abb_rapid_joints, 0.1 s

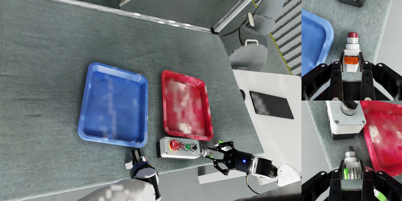R joints 2 -44 56 -110 85 -3 27, 238 -155 34, 45 46 -76, 88 -35 31, 35. L joints -21 47 -81 -116 -80 4 -48, 230 183 32, 40 -26 -88, -91 -24 -34, 32. Camera 127 503 748, 39 -47 -79, -17 -88 44
T_ROB_R: MoveAbsJ [1.7,-43.5,55.8,-110.3,85.3,-2.9,27.5], vmax, fine, tool0;
T_ROB_R: g_MoveTo 34.9;
T_ROB_L: MoveAbsJ [-20.9,46.6,-80.9,-115.5,-80.3,4.2,-48.1], vmax, fine, tool0;
T_ROB_L: g_MoveTo 31.5;

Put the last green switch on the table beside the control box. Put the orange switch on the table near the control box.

T_ROB_R: MoveAbsJ [1.4,-43.2,55.8,-109.6,85.4,-3.0,27.2], vmax, fine, tool0;
T_ROB_R: g_MoveTo 0.0;
T_ROB_L: MoveAbsJ [-21.0,46.3,-80.9,-115.1,-80.3,4.2,-47.9], vmax, fine, tool0;
T_ROB_L: g_MoveTo 0.0;
